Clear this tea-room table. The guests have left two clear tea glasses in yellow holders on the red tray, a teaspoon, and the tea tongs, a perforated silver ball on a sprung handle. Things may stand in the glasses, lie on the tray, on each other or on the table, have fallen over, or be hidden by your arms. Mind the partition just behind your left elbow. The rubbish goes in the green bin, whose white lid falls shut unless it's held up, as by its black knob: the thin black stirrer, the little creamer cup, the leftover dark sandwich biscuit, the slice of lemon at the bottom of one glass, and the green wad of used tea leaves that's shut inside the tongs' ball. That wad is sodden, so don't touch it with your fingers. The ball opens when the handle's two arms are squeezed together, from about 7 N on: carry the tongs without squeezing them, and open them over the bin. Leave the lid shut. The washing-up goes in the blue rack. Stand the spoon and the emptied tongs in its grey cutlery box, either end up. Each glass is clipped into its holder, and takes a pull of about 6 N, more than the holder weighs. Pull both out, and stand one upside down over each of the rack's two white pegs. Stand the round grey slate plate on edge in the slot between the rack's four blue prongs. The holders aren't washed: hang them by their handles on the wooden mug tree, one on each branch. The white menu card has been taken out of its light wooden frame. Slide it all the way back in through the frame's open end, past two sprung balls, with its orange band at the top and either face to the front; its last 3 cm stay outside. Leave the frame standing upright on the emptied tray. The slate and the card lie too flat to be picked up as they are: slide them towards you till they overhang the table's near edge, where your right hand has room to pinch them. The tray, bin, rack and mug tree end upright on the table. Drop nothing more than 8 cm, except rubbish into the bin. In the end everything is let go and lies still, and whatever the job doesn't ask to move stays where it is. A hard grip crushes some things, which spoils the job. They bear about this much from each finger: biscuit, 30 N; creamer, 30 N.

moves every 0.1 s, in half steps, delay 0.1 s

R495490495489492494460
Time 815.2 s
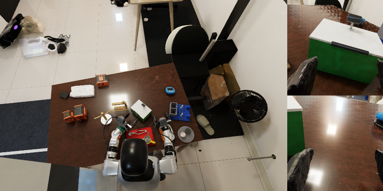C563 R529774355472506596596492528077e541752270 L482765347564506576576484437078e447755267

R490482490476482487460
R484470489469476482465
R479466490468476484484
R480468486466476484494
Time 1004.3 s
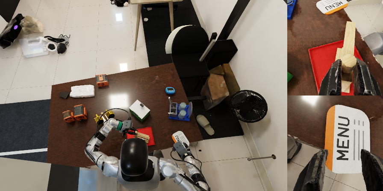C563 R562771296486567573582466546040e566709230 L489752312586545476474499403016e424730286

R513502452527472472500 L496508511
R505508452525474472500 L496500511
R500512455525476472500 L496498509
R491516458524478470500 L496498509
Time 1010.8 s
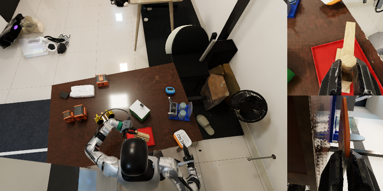C563 R569773296481511598497401510004e557733233 L488754314587544479476501403016e424730286

R499486504
R500490502
R498490502
R498490502
R500492502
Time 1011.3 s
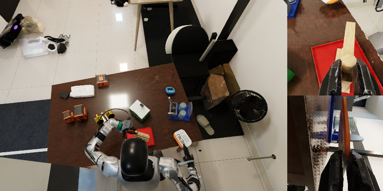C563 R568771296481510598497400509004e557732232 L488754314587544479476501403016e424730286

R500496502
hold
hold
hold
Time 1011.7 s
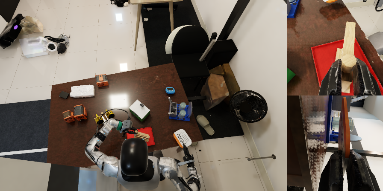C563 R568771296481508598497400508004e557731231 L488754314587544479476501403016e424730286

R481492505490498512497
R462484509479496525497
R447474513474494534497
R442472516473492536497
R442472516471492537497
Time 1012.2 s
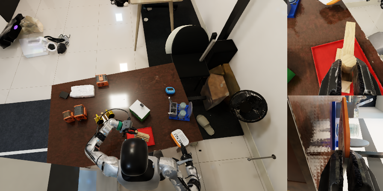C563 R562769297477520595512404523004e557728228 L488754314587544479476501403016e424730286

R442472516471492537497
R444472516471492537497
R445476514471490535497
R447480511471490535497
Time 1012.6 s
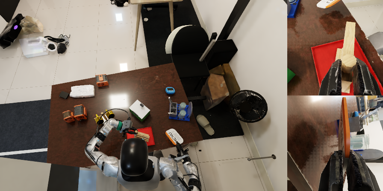C563 R554765300468530590527412539004e558723227 L488754314587544479476501403016e424730286

R452484508469490537497
R457488504469488537497
R461492503469486535497
R467494500469486535497
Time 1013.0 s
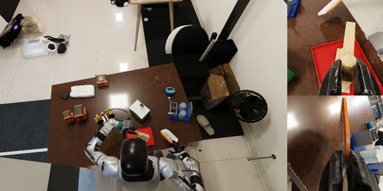C563 R546762301454539579540429558004e564718230 L488754314587544479476501403016e424730286

R472496499470484533497
R476498500472482533497
R480502496472482533497
R487506496472482533497
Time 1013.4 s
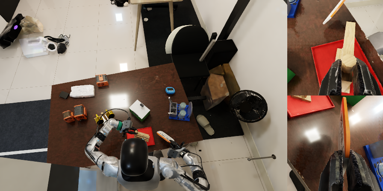C563 R542762301438542566543448574004e569716237 L488754314587544479476501403016e424730286

R489508492470480533497
R493508493470478531497
R494508491470478531497
R494510491470478531497
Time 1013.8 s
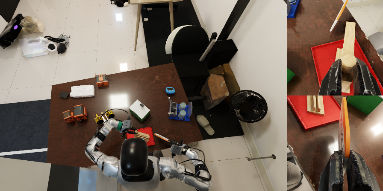C563 R540762301423540550540470587004e573717245 L488754314587544479476501403016e424730286

R494510489470478531497
R494510489470478529497
R494510489473480528497
R487510492478484522497
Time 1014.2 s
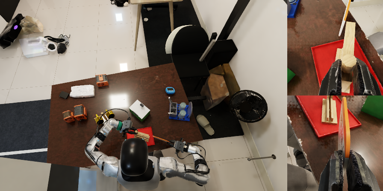C563 R539763300412533535532488594004e574721251 L488754314587544479476501403016e424730286

R485508495483490515497
R486506498488494508497
R486504499495496503497
R483500503
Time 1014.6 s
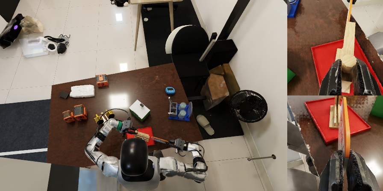C563 R537764300408528527528500596004e573724254 L488754314587544479476501403016e424730286

R479500502
R477500502
R484500501
R490500498
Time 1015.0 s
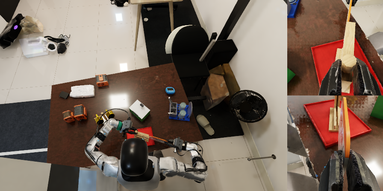C563 R534764301408527528529500596004e573724254 L488754314587544479476501403016e424730286

R494502497
R494502497
R494502497
R496500499
R496500499
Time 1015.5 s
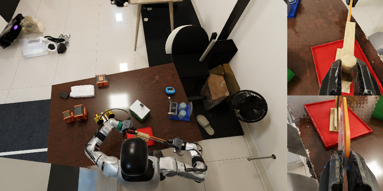C563 R534764301408528527528499596004e573724254 L488754314587544479476501403016e424730286

hold
hold
hold
hold
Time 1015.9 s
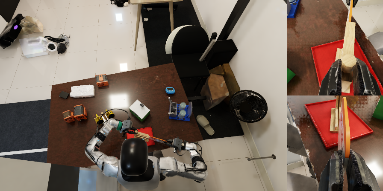C563 R533764301407528526527499596004e573724254 L488754314587544479476501403016e424730286

hold
R496500499
R492500501
R487498502
R487500502498498500497
R487500502
R487502504
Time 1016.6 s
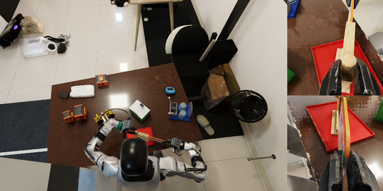C563 R531764301407527525526500597004e573724255 L488754314587544479476501403016e424730286

R487500504
R487500504
R485500503
R485500503
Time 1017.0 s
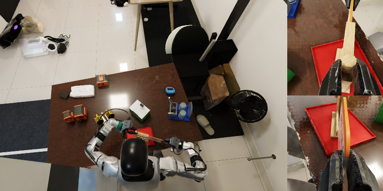C563 R529764302407527526527500596004e573725255 L488754314587544479476501403016e424730286

R491500503
R496500501
hold
hold
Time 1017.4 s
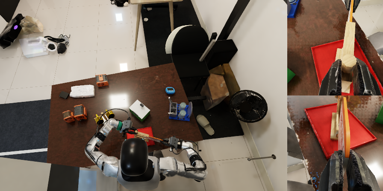C563 R528764302407528525526500596004e573725255 L488754314587544479476501403016e424730286

R489498502
R481498505
R472500507
R470500507
R470500507
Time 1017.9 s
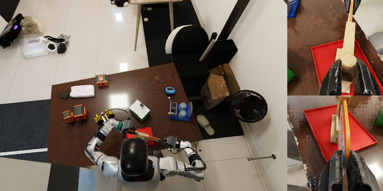C563 R524764303407528525526500596004e573725256 L488754314587544479476501403016e424730286

R470500507
R470500507
R470500507
R468500506
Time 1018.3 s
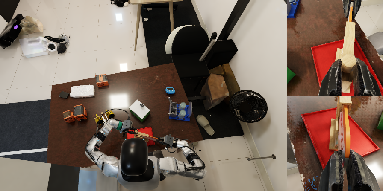C563 R519764305407528526527500596004e572727257 L488754314587544479476501403016e424730286

R470500507
R468498506
R468498506
R468498506
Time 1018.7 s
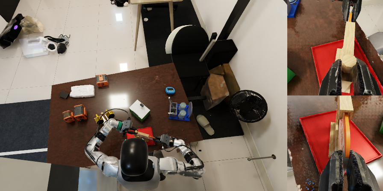C563 R515764306408528526527500596004e572728258 L488754314587544479476501403016e424730286

R473498505
R479498502
R481498503
R481498503
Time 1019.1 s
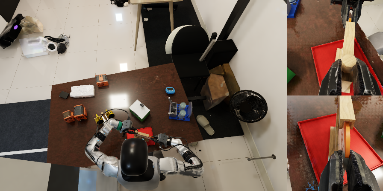C563 R511764307408528526527500596003e571730260 L488754314587544479476501403016e424730286

R484498501
R484498501
R483498503
R486498501
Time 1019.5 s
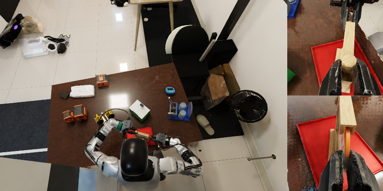C563 R509764308408528526527500596003e570731260 L488754314587544479476501403016e424730285

R486498499
R488498500
R490498500 L503500496
R490496498 L505500497
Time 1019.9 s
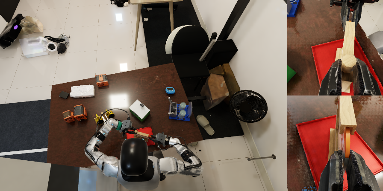C563 R509764308408529526527500596003e570731261 L488754314587544479476501403016e424730285

R490496498 L505500497
R490496498 L505500497
R492498499 L505500497
R492496499 L505500497
R492496499502500502533 L505500497498502498521
R492496499502500502533 L505500497498502498521
R494496499502498502524 L504498499500502498516
